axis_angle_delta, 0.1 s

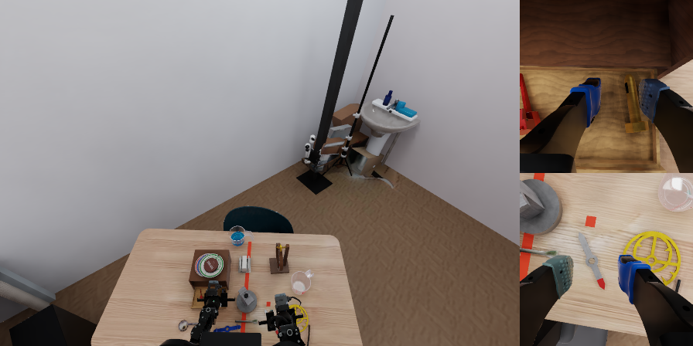R 195 -144 163, 52 9 -85, 16 -99 0, 40. L 306 126 36, 69 2 -72, 3 -100 0, 34. Camera -54 -70 1204, 71 1 -71, 2 -100 1

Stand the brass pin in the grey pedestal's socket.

right position: 0.0 0.0 0.0; gripper: 4.0
left position: 0.0 -0.1 -0.2; rotation: 0.34 0.07 -0.94 0.2; gripper: 3.4
